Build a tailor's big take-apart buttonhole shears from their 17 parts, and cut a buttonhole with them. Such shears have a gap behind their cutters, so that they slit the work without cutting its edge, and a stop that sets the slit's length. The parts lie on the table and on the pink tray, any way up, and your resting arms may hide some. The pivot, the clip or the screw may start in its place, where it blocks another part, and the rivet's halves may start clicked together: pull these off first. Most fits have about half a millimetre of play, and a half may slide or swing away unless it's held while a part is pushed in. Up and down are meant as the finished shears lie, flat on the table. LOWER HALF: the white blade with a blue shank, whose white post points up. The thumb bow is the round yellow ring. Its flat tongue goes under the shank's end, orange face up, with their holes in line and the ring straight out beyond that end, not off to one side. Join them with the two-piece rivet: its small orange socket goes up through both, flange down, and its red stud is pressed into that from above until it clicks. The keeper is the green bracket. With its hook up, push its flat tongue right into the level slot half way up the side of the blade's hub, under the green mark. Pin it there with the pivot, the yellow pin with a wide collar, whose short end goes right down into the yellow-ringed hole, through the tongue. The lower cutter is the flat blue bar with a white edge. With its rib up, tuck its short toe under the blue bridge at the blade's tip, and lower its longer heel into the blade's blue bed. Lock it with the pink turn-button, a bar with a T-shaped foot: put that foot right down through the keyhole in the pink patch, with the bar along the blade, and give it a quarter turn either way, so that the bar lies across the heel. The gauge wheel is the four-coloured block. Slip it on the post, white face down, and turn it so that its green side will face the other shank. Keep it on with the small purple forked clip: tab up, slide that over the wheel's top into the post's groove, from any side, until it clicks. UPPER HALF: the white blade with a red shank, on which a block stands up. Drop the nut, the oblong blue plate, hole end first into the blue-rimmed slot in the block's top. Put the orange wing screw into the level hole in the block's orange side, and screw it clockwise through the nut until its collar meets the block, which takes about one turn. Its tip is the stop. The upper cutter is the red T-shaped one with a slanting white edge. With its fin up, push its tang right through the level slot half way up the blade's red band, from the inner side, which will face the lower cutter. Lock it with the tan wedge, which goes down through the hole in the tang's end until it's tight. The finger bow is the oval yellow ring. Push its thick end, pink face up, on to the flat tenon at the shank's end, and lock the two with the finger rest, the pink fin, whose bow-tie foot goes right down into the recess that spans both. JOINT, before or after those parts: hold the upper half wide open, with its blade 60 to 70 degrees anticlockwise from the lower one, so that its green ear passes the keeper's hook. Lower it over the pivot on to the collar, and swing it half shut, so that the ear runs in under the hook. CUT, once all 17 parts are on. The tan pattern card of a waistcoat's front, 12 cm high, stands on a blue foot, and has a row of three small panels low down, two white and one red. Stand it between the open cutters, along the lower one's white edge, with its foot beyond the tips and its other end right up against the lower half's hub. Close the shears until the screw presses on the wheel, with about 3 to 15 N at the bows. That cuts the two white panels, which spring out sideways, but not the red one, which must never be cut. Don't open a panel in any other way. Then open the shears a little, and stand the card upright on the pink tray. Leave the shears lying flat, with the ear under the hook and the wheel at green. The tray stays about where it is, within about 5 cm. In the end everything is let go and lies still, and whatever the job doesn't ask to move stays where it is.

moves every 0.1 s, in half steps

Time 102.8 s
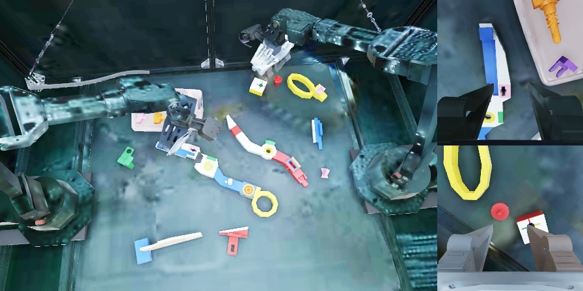C568 R541688385503600499431502428049 L471684333502600500536499593047

R495494510 L403494599
R497494512 L422502576
R497496510 L442500556
R499496510 L471494529
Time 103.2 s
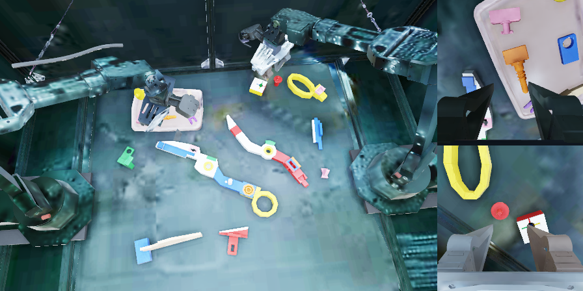C568 R541688386503600499431502428049 L458684347502600500534499594047

R499494510 L489496509
R499494510 L498494500
R499494510 L500496498
R499494510 L500496498
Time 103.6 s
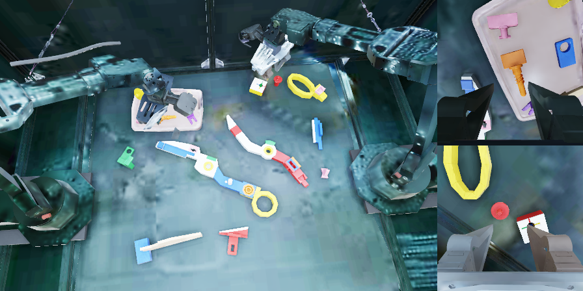C568 R541688386503600499431502428049 L457684348502600500535499594047

R499496510 L500496498
R499496506 L500496498
R499498506 L500496498
R500498504 L500496498
R500498504 L502494498
R500498504 L502494498
L502494498
L502494498
L500494500
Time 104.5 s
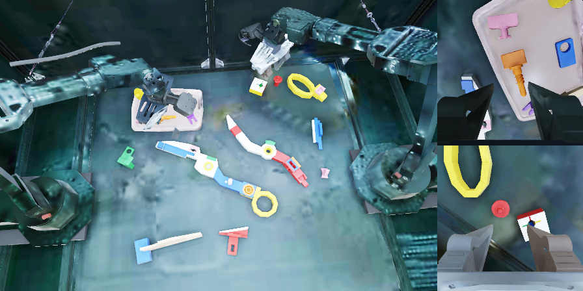C568 R540688386502600500431502428049 L457684348502600500535499594047

L500496500
hold
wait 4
R517502492
R532504485
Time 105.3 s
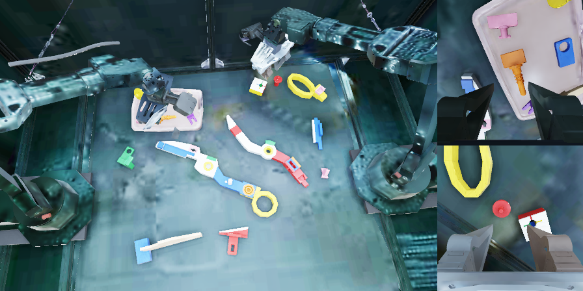C568 R541688387502600500430501428049 L457684348502600500535499594047

R532502483
R526504487
R522510486
R522514486
